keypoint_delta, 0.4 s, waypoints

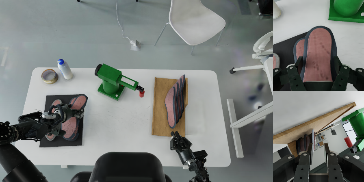R 233 1120 231, -33 29 90, -88 -45 -17, 25. L -311 1078 363, 19 83 52, 94 0 -35, 68. Camera 1179, 2 92 40, 100 -2 0

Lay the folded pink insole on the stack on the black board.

R501508507516498504506498505 L487509505466503518489504483
